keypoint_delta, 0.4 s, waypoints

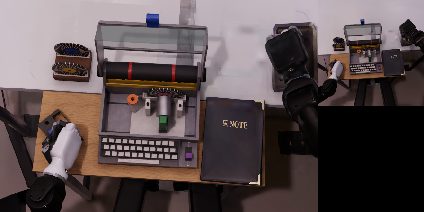R 284 1115 471, -5 93 35, -37 -35 86, 15, tips -28 95 159, -33 134 174, -34 100 113, -51 109 108, -69 116 101. L -263 1228 295, -67 53 52, 66 11 74, 25, tips -11 110 152, -9 163 147, 8 124 97, 22 122 94, 44 125 93. Camera 1267, 0 96 28, 100 0 0

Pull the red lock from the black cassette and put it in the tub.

R533519526506491524520500500t500500500i500500500m500500500 L514498518469498466498503485t500500500
